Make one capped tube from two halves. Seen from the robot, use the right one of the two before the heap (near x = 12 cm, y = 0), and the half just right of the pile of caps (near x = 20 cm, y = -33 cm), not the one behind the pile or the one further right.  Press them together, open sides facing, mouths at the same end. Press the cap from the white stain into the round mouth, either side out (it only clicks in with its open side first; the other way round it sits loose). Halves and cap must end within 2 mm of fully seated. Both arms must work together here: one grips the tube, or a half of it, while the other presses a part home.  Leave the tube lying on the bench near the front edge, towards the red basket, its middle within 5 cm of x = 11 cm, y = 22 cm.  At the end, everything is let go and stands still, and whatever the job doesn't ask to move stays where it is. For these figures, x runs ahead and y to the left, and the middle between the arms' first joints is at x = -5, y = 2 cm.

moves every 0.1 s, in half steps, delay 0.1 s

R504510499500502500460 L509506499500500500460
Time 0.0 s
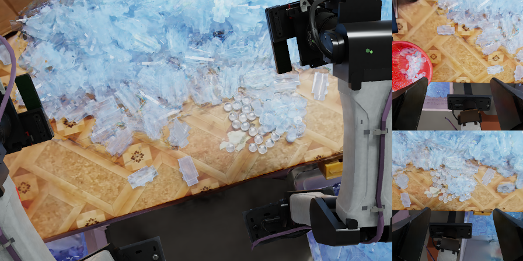C580 R542686319486587547596500527087 L423686284484586549596501529087

R510522501500506500460 L516514497500500500460
R522546503502512501475 L535530495498498499475
R534558505508518501500 L553534493
R532540506515518501500 L549520491506494502500
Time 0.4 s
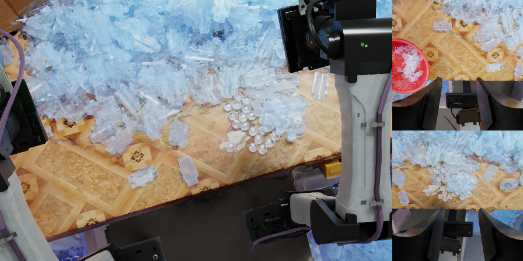C580 R545696318488590542597502524046 L428693283487588545596500527047

R531536515519520500500 L547520493509492503500
R533540522521522501500 L546526494509488503500
R540558520517526499500 L557540494506490502500
R533538520517522499500 L541524497506490502500
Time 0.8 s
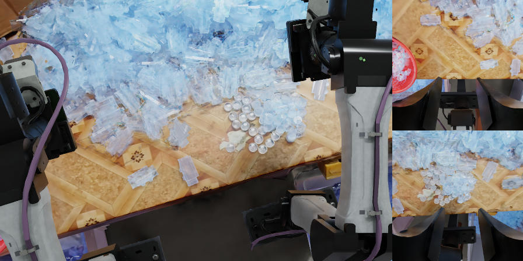C580 R549707318491589544599502515046 L438699281487589544596501527047

R534534524518522498500 L538522500508486503500
R538538525520522496500 L540528499508486503500
R544556519518526496500 L555540493506488500500
R537538517516522497500 L540526494506488500500
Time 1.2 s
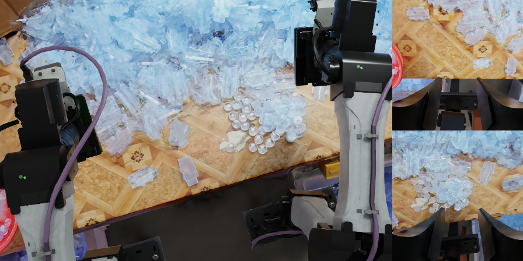C580 R554718318495588546600502506046 L446706280486589543596502528047

R537534523518522496500 L537524498508486501500
R542538527520524496500 L543528498508486501500
R548556520518526496500 L555540493506488500500
R540538520516522497500 L539528496506488500500
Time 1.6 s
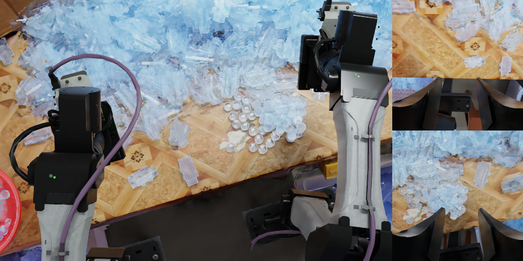C580 R558728318500588548600502496046 L455713279486590542596502529047

R538534524518522496500 L539528498508484501500
R539538528519522494500 L543532498508484501500
R544558521516524495500 L557544494506488500500
R540556520515522494500 L559546493507486498500
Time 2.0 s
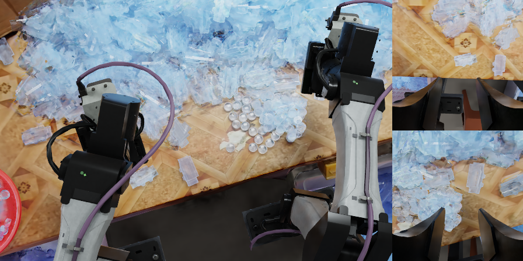C580 R562736319504587550599502489046 L462719278485590541595502530047

R536552525515520494500 L558546496507484498500
R533552526514518496500 L560548497504482499500
R528546524512514496500 L559552499504482499500
R523538520510512495500 L559558499502484501500
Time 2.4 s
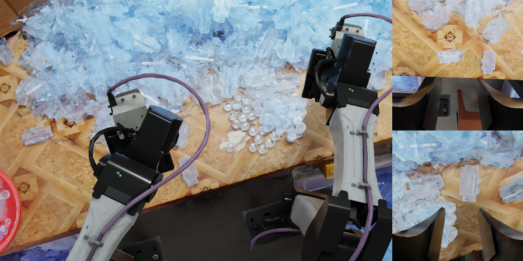C580 R566747319508586551598502482046 L473727276485590541595501531047

R516528520510508495500 L560558497503484499500
R515520518510508495500 L559558499504484499500
R513516513508506496500 L558560498504484499500
R513512513508506496500 L549552500504486499500
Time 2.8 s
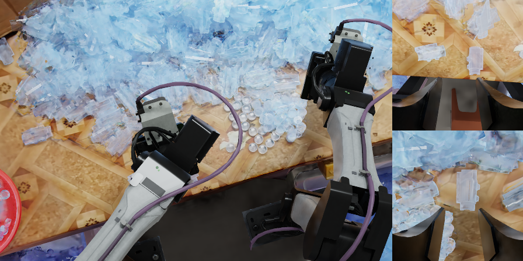C580 R567753320509585552598502480046 L484737275484591539594502534047

R511506510506506496500 L535550501504486499500
R510504508505506497500 L524546504504488499500
R511500506503506497500 L515544501504490501500
R509502503503506497500 L510536501503492503500
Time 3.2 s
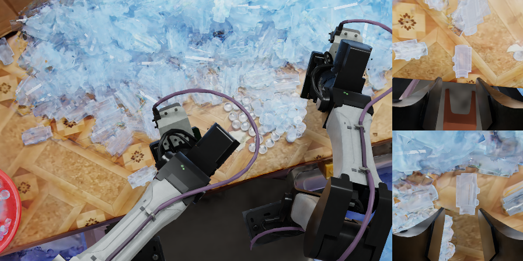C580 R567753322509584554598502480046 L491746274484591538593500538047

R510502501503506499500 L504530501503494503500
R510502501503506499500 L499526502503496503500
R510502501501506498500 L494524500503496505500
R508502503501506498500 L492524497502496507500
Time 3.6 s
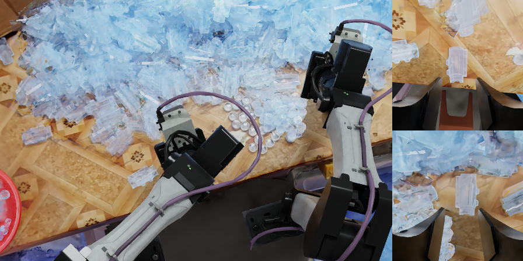C580 R567754321510584554598502480046 L493750275484591539592499539047

R508502503503506499500 L492522497502498507500
R508500503503506497500 L491522497500498506500
R508500503503506497500 L491522497
R508500503503506497500 L491518497500498506500
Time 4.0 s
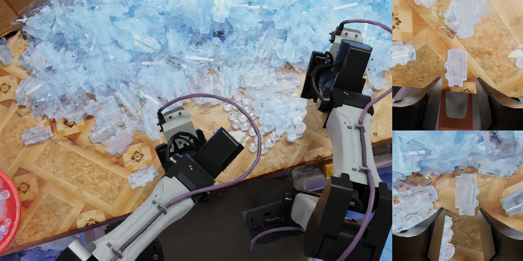C580 R567754321510584554598502480046 L493752275484591539592499539047

R508500503503506499500 L489512496500498506500
R508500503 L489508496500498506500
R508500503 L489506496500498506500
R508500503 L487506494500498506500
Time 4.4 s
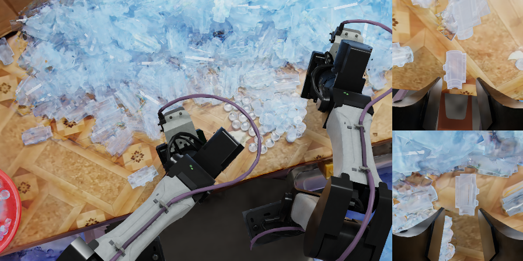C580 R567754321510584554598502480046 L493753275485591540592498539047

R508500503 L487506494500498506500
R508500501 L487506494500498506500
R506500500 L487506494500498506500
R504500499 L487504494500498506500
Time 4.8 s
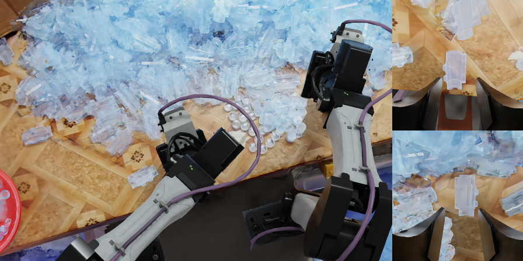C580 R567754322510583555598502478046 L493754275485591540592498539047

L487504494500498506500
L487504494500498506500
L487504494499498508500
L487504494500498506500
L487504494500498506500
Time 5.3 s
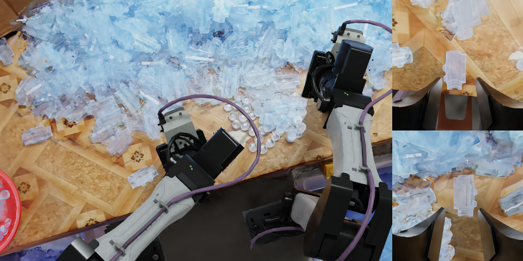C580 R568754322511583555597502478046 L493754275485590540592498539047

L487504494500498506500
L487504494500498506500
L487504494500498506500
L489502494498498506500
L492500497
L496500499
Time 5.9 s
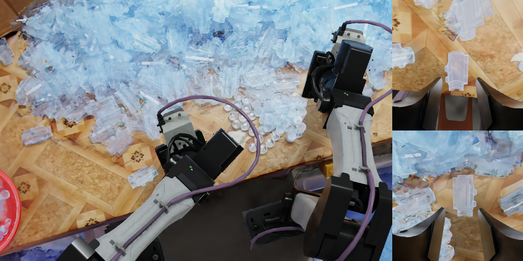C580 R568754322511583554597501477046 L493754275483590540592499540047

L496500499
L496500499
L496500499
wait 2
R502504501 L497504497
R502508501 L499508497
R503516499 L499514496
R503522499 L502520494
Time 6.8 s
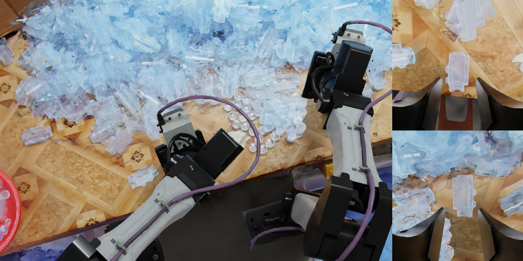C580 R568754322512583555597501477046 L492755275483590540592500540047

R503520499 L502520494
R504520501 L506520496
R503520503 L507518498
R501522503 L508520501
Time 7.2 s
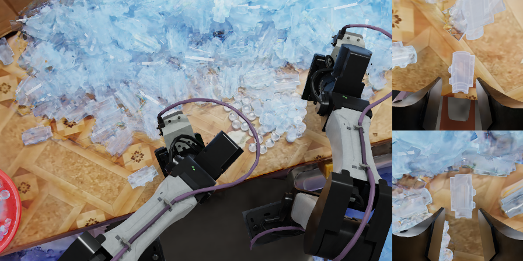C580 R569757321512583555597501476046 L492758273481590538591502540047

R500522500 L506520500
R502518501 L506518500
R501512503 L508512501
R499508502 L508506503
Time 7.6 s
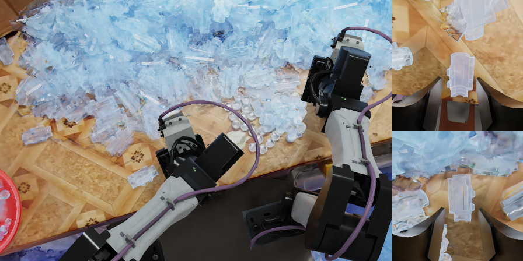C580 R569759321513583555597501476046 L492760273481590538591502540047

R497508501 L506504502
R497508501 L504504501
R498508499 L504504501
R498508499 L504504501
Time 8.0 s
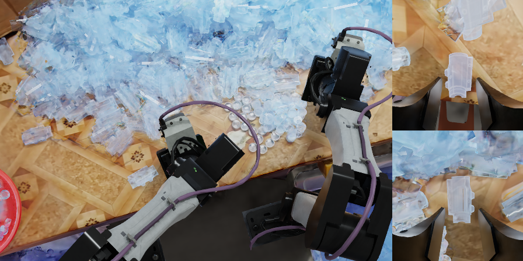C580 R569759321513582555597501476046 L493760273482590539591501540047

R498508499 L504504501
R496508499 L502504501
R496508499 L502504501
R496506499 L502504501
R496506499
R496504499
